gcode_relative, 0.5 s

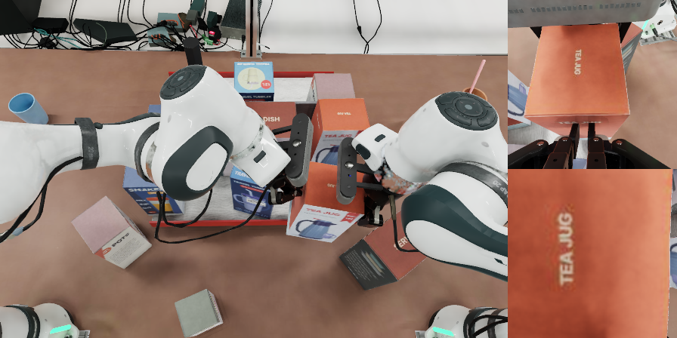R 259 -228 262, -1 10 -99, 99 -14 -3, 53. L 279 -90 313, -8 -54 -83, -99 17 -1, 14. Camera 23 10 926, 44 -1 -90, 0 -100 2

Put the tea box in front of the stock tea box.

T1 G91 G1 X66.8 Y-51.9 Z-20.4 A-0.3 B0.1 C6.5 S52.1
T2 G91 G1 X60.6 Y-39.1 Z-14.4 A5.1 B-1.6 C7.7 S13.6
